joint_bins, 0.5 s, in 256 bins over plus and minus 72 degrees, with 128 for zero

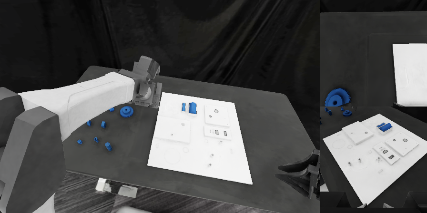R joints -38 94 67 -65 -54 -91, 287 -334 116, 48 64 -59, 79 -61 -2, 30. L joints -16 118 93 -29 -12 -12, 487 138 79, 60 4 -80, 2 -100 -4, 74. Camera 128 34 548, 61 6 -79, 17 -98 5

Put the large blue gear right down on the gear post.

128 128 128 128 128 128 103 145 130 124 128 139 142 255
